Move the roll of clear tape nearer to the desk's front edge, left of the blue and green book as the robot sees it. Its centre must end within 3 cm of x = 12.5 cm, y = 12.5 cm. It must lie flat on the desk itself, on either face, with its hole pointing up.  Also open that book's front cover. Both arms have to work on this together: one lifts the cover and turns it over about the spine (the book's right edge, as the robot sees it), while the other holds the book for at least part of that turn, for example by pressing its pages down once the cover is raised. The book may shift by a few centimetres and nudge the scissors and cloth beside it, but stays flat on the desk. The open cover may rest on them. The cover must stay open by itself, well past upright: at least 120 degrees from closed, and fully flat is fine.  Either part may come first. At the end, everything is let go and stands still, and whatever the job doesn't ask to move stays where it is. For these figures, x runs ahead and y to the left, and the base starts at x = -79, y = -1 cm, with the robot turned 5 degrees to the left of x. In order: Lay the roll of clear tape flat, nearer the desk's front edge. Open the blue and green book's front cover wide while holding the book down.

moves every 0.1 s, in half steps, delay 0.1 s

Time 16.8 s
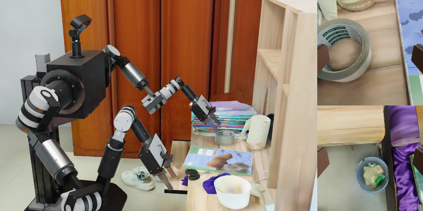C520 R513679544551585491483500401075e443691536 L574684681565574483472502404074e504671763 E500536

L531516503499494504500e508482499
L513506502e504492499
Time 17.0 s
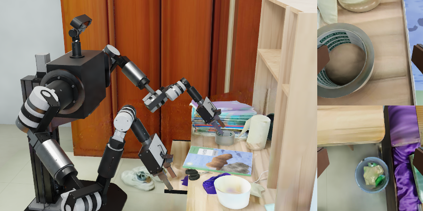C520 R513679544551585491483500401075e443691536 L580688681563576485476500403074e506668763 E500536

hold
hold
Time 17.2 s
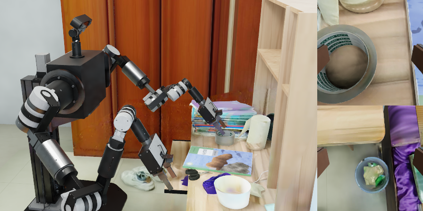C520 R513679544551585491483500401075e443691536 L581688681563576485477500403074e506667763 E500536

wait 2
L502510500500500500491
L506518499500500500491
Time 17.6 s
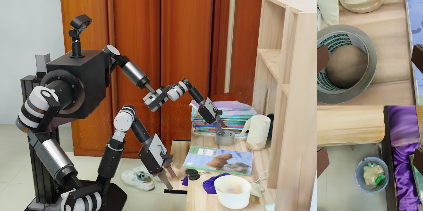C520 R513679544551585491483500401075e443691536 L581688681563576485477500403072e506667763 E500536

L506522499500500502487
L506522499500500502490
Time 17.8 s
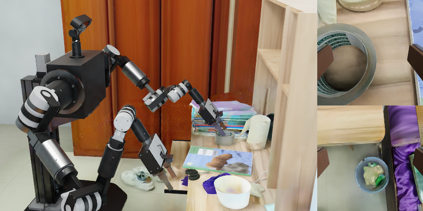C520 R513679544551585491483500401075e443691536 L582690681563576485477500403067e506667763 E500536

L508522499500500500487
L508522499500500500489
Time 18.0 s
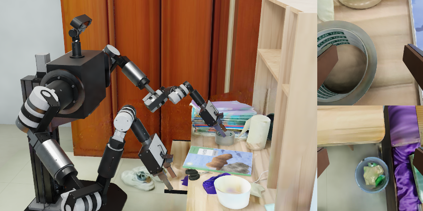C520 R513679544551585491483500401075e443691536 L583692680563577485477500403056e506668763 E500536

L504522501500500500489
L504520501500500500492
